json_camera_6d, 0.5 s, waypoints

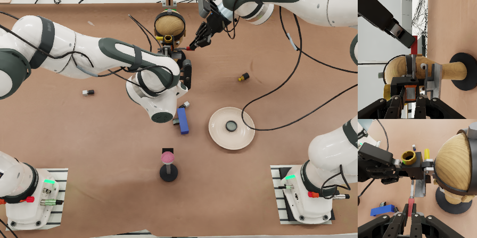R 57 -291 1050, -62 50 60, 0 -77 64, 11. L -42 -278 1047, 5 -78 62, 0 63 78, 22. Camera 1072, 1 -42 -91
{"right": {"position": [0.057, -0.291, 1.050], "rotation": [-0.784, -0.397, -0.477, 0.000, -0.769, 0.639], "gripper": 0.011}, "left": {"position": [-0.042, -0.278, 1.047], "rotation": [0.999, 0.034, -0.032, 0.003, 0.625, 0.780], "gripper": 0.022}}

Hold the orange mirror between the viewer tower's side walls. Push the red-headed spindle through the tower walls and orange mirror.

{"right": {"position": [0.056, -0.294, 1.052], "rotation": [-0.784, -0.395, -0.479, -0.003, -0.770, 0.638], "gripper": 0.000}, "left": {"position": [-0.038, -0.280, 1.056], "rotation": [1.000, 0.020, 0.001, -0.013, 0.638, 0.770], "gripper": 0.000}}
